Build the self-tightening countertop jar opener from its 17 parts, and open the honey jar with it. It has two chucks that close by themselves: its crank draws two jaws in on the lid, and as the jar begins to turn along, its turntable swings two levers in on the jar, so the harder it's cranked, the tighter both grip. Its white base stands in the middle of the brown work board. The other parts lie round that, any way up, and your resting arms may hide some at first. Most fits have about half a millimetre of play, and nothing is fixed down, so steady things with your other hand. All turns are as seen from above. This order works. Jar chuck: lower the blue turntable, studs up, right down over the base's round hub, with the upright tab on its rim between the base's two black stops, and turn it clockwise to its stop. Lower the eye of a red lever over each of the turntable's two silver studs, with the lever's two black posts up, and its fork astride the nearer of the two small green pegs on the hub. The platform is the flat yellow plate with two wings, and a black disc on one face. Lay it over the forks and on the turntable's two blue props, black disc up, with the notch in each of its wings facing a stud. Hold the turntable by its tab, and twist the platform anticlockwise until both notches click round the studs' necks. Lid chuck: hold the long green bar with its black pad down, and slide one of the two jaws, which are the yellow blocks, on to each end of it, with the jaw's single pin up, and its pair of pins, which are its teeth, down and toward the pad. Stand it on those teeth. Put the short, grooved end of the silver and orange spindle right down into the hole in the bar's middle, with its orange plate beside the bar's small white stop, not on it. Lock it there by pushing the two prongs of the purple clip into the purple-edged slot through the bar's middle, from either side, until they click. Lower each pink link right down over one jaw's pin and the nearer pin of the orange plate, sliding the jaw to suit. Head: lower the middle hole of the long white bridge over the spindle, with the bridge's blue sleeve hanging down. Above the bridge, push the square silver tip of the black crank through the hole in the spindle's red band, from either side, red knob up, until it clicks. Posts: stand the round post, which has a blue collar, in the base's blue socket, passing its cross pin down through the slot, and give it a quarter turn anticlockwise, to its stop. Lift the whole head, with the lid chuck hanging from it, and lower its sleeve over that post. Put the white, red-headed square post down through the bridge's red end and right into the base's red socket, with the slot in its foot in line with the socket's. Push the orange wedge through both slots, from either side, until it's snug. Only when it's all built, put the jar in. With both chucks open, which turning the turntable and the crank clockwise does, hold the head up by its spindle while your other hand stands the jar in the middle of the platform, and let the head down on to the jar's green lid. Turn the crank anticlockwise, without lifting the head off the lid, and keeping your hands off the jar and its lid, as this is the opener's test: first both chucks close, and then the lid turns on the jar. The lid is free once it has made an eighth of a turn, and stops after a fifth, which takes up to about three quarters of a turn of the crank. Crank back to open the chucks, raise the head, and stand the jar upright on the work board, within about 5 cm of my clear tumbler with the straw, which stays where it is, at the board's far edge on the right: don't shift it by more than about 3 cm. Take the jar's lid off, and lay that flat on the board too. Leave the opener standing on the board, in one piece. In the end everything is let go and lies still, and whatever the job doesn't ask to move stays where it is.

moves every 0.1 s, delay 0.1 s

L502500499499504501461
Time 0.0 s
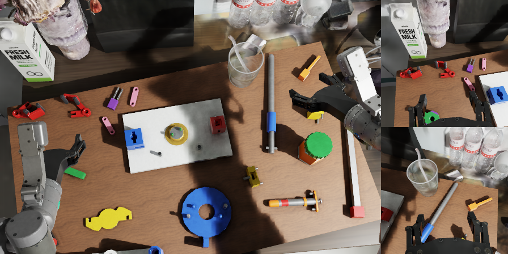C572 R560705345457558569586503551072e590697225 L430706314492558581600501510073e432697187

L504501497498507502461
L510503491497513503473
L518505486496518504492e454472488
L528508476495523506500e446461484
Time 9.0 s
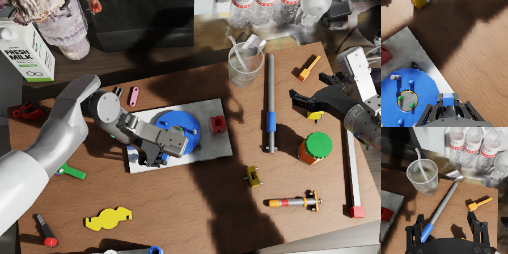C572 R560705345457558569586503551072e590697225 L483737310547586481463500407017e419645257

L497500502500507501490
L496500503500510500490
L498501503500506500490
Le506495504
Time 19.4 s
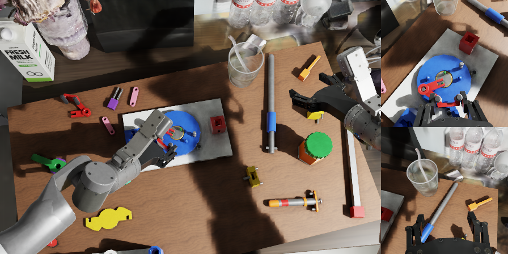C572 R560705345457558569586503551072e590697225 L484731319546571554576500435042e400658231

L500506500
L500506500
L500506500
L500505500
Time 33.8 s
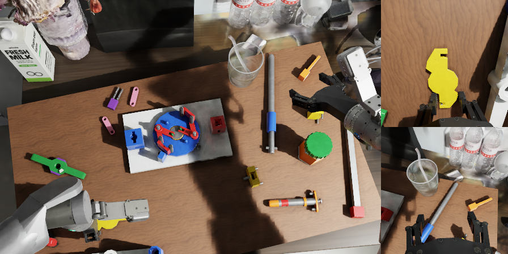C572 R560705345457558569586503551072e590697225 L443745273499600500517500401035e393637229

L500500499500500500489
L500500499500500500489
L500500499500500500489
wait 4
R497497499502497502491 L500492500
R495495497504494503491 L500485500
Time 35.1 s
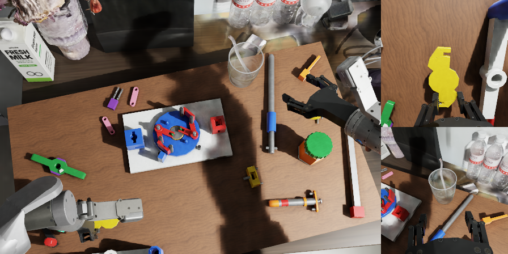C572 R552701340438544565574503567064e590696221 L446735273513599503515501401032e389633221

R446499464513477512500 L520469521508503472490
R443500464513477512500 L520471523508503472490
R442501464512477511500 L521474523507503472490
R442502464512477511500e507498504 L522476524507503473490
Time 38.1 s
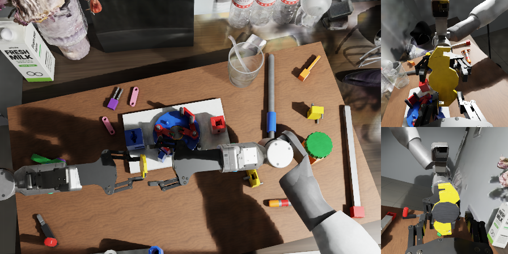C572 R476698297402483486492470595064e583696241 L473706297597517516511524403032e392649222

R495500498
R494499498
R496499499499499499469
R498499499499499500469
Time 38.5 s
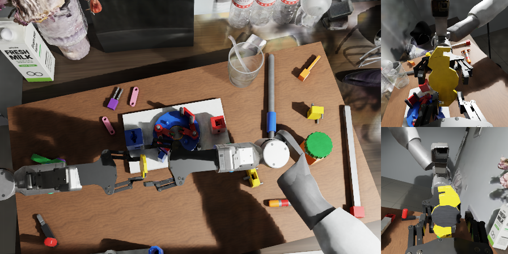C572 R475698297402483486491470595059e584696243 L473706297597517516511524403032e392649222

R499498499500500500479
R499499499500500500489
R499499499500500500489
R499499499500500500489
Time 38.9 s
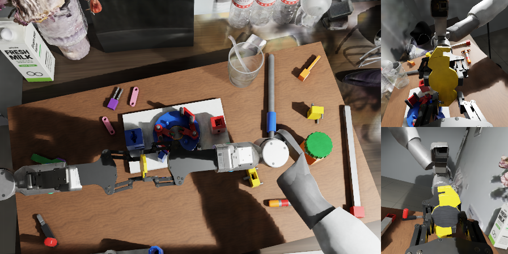C572 R474698297402484486491471595046e584696243 L474706297597517516511524404032e392649222

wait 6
R500499499501499500490 L500500501500500500514
R500499498502499500490 L500500501500500500511
R500500498504498500490 L492499500500500500508
R501501498505497499490 L484497499
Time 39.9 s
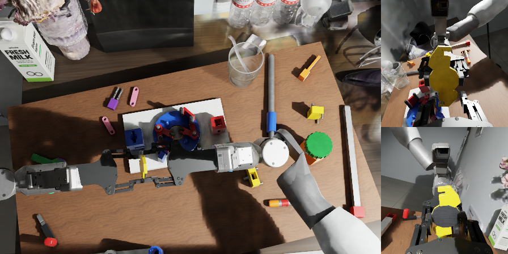C572 R474698296403484484490469595046e585695244 L474706297597517515511524403042e392649221

R502502497506496498490e507494514 L474497499499496501482
R503503495508495498490e510492516 L470497499498492501482
R505504495508495498490 L481506500494483503489
R505503495508495498490 L495515502490476504500
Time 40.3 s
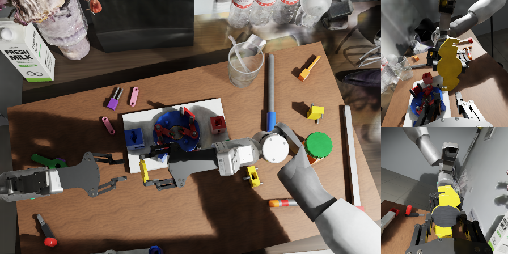C572 R475698294404487477484460590046e586694248 L464706297595519524520521404026e390647216

R505504495508495498490 L508521498489475503500
R505504496508495498490 L514523498489475503500
R505505496508496498490e510490515 L519525499488476503500
R505504496508496498490e512489516 L521526500489476504500
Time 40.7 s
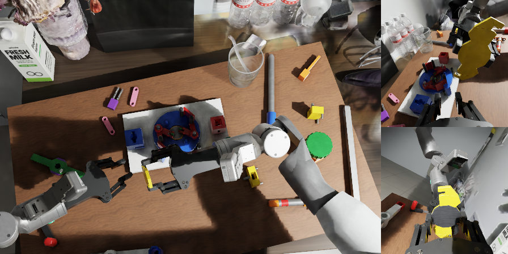C572 R476699292405491469477451584046e587692251 L466715300578531554555509417025e388645206

R506506495509494497490 L524527502489476504500
R506505496510494498490 L527527503489476503500e509526514
R508507495515492497490 L525522505491480502500e512529517
R511509493521488496490e507483524 L522517506493485500500
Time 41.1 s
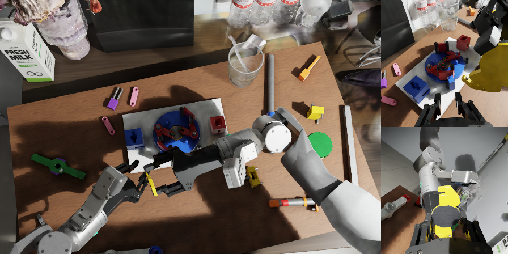C572 R478700289408498460469440574046e589688257 L473726303551545573581502442025e389650209

R512509497525486495490e507478532 L515511507496491500500
R513512501527485494490 L510506505497495500500
R511511505527485494490 L505506508498497501500
R510510509527485494490 L506507511
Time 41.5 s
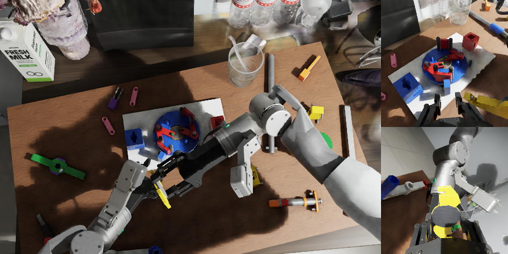C572 R483705287419520445454421540046e589682267 L478731306542550576588499452025e393657215

R508509513527484494490e494474531 L504505508
R508509516526484494490e491479525 L501502503
R509509519527488488490
R501502513515494494490e492494508
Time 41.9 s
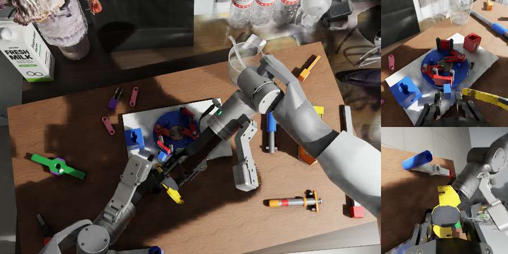C572 R487710292435550442441419496046e585675276 L480732308541550576588500453025e395659218

R499495505504498499490
R502501502
R502501502
R502501502
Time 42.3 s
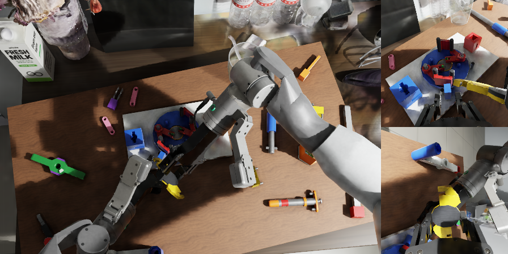C572 R487710293439556444439422488046e583674277 L479732308541550576588500453025e395659218

R502501502
R501501502
hold
hold
hold
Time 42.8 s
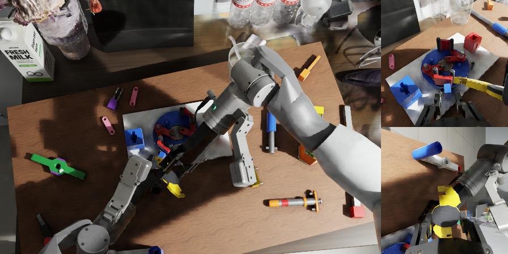C572 R487710294439557445439422488046e584673278 L479732308541550576588500453025e395659218

hold
R500492501503499499490
R501484503505497497490
R502475510511494494490e504463525
R502471517515491490490
R503472529521488487490
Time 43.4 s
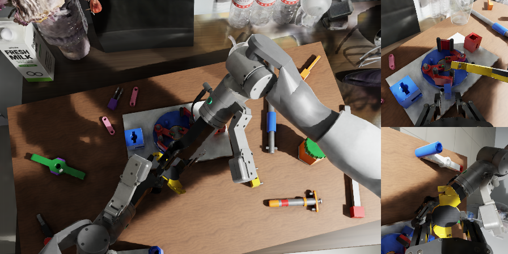C572 R487703296446565447436427476046e584664284 L479732308541550576588500453025e395659218

R503476538524486485490
R503488540527488482490e474442523
R501495525517494489490
R499498506505498497490
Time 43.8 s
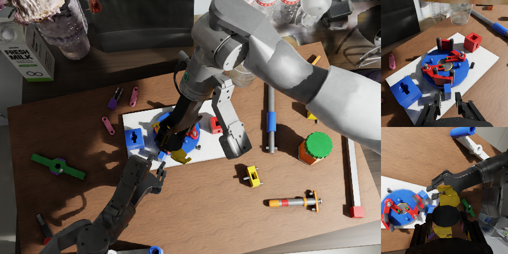C572 R488696309469588466430454445046e577643294 L479732308541550576588500453025e395659218

hold
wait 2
R501504503502499499490
R501508505504497498490
R500515507505494496490
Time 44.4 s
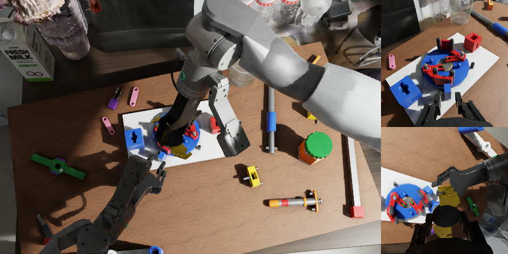C572 R489697311471591469429458443046e575641295 L479732308541550576588500453025e395659218

R499520509506492495490e481426507
R503526518509489492490e470427505
R511533530515487489490e465449503
R515539535518486486490e466475500
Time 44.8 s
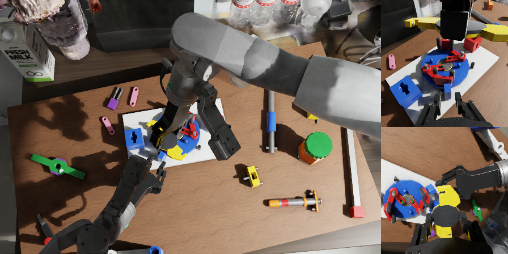C572 R486705314478594476433467433046e569629296 L479732308541550576588500453025e395659218

R512539531517487487490e469497500
R504535521514490490490
R501534518512491491490
R499532508506494495490
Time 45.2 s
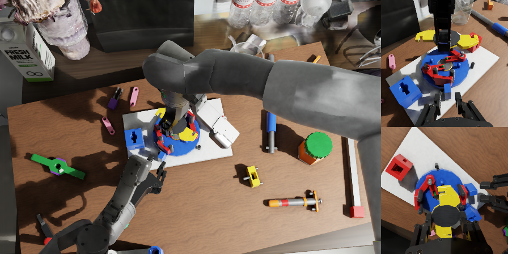C572 R490720327496600498443497418046e558626296 L479732308541550576588500453025e395659218

R498530499e487508498
R500523498e490501499
R501515500
R500506501
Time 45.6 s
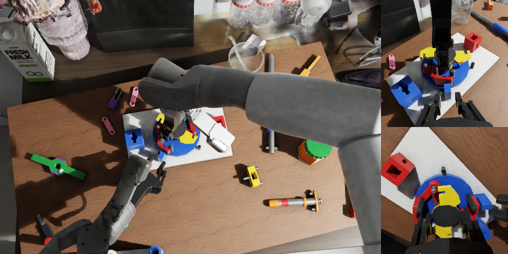C572 R490730328499600501446500416046e553629295 L479732308541550576588500453025e395659218

R499503499
hold
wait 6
L502502504
L504504507
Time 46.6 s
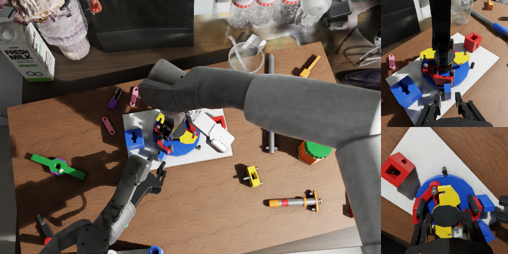C572 R490731328499600501446500416046e552630295 L479732309541550576588500453025e395659218

L503503505
L503503504
L503504505
L504504505
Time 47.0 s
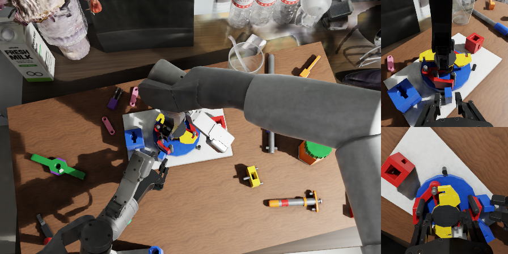C572 R490731328499600501446500416046e552630295 L481734311541550576588500453025e396661220

L502502503
L502502503
L503503505
L503502504
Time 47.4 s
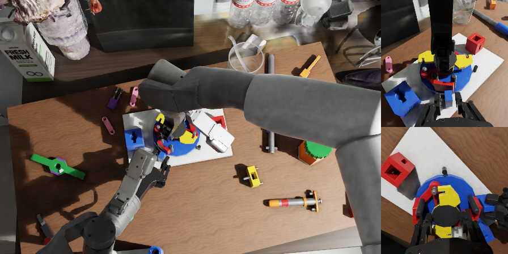C572 R490731328499600501446500416046e552630295 L481735313541550576588500453025e397662221

L502500502500499500475
L500500500500499500475
L501500500500500500487
L500500500500500500489
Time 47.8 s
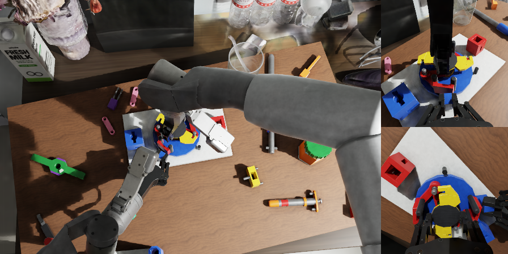C572 R490731328499600501446500416046e552630295 L482735313540550577589500454012e398662222

L500500500500500500489
L500500500500500500489
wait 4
R500500500499501499490
R499501500
R499503499
R500505499e491495498
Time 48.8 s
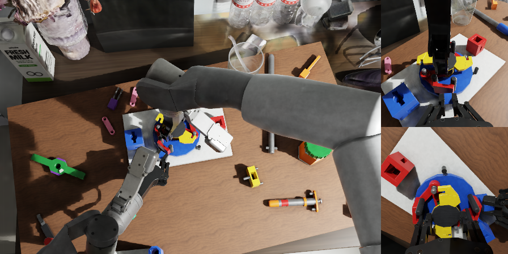C572 R489732328500600501445500416046e551630295 L482735313540550577589500454012e398662222

R500505500e490494498
R502502504
R501503503
R500504501
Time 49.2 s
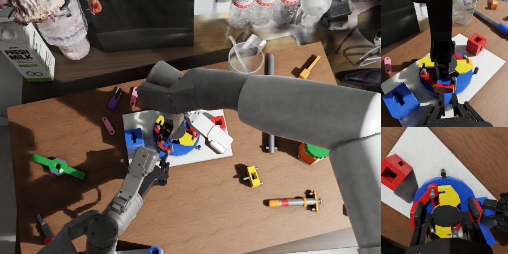C572 R489734327500600500445500416046e549629294 L482735313540550577589500454012e398662222

R500505500
R500504501
R500503501e493498498
R500502500e493497499
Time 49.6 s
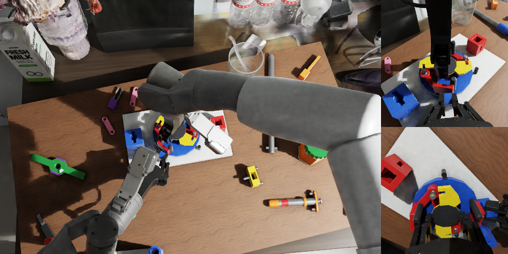C572 R489735328499600500445500416046e549630294 L482735313540550577589500454012e398662222

R500500500
hold
hold
hold
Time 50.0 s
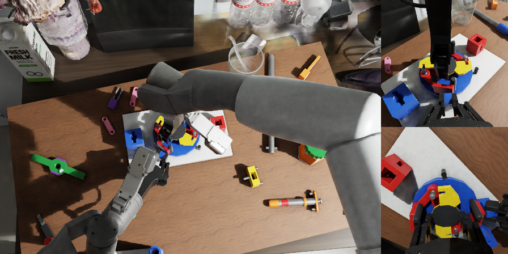C572 R489735328500600500445500416046e548628294 L482735313540550577589500454012e398662222

hold
R500500500500495500490
R500500500500491500490
R500500500500494500490
hold
R500500501500500500514
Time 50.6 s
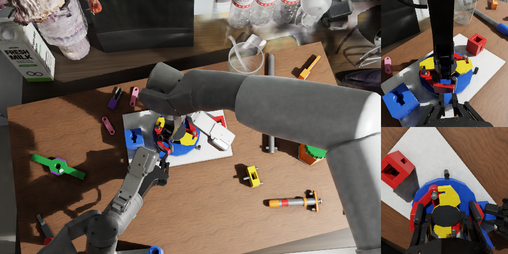C572 R489735327499600500452499412046e548628294 L482735313540550577589500454012e398662222

R500500501500500500506
hold
R500500502
R500500502
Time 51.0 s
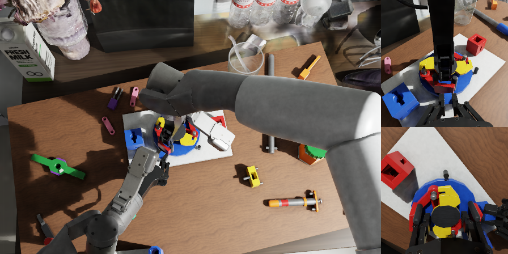C572 R489735327499600499452499412051e548628294 L482735313540550577589500454012e398662222

R500499502
R500497502501503500500
R500494502501507500500
R499491500500505500500
R499489499
R500494498498490500515
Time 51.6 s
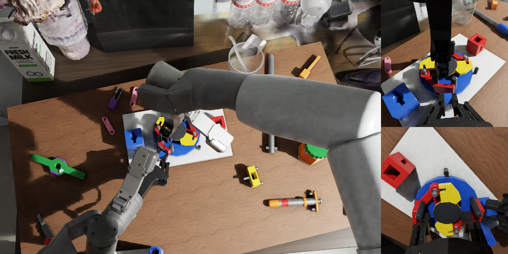C572 R490733328500600501447501415051e548627294 L482735313540550577589500454012e398662222

R501499497498481499515
R502501497499480499516
R500499498499481500509
R501498499499478499505
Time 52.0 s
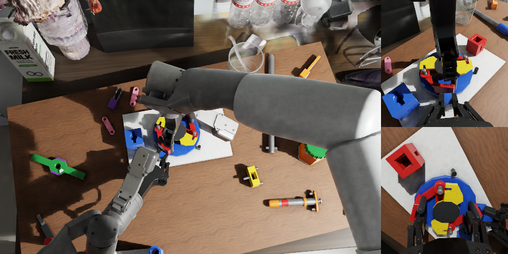C572 R490733327500600500470500405068e547625293 L482735313540550577589500454012e398662222

R500498500500474499500
R500499500500476500500e502498500
R501500500500480500500e507503502
R500503500500490501500
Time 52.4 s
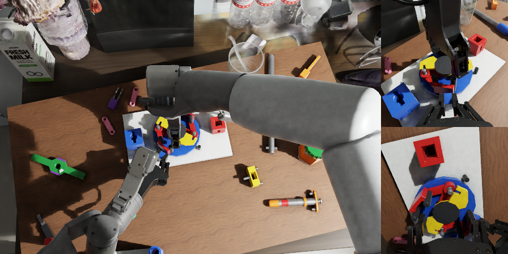C572 R490732328502600500505500400069e545623293 L482735313540550577589500454012e398662222

R500505496
R500504496
R500502498e504506501
Re504506501
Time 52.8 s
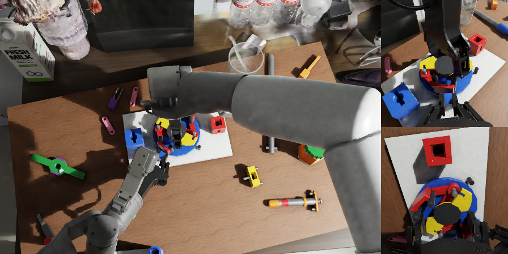C572 R490734328501600501511501401071e546624293 L482735313540550577589500454012e398662222

R499500497
hold
hold
hold
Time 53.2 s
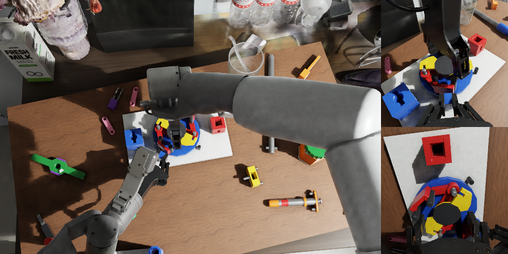C572 R489734328501600500511500401071e547625293 L482735313540550577589500454012e398662222

hold
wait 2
R501501499500503500500
R501501499500506500500
R500504498499503500500
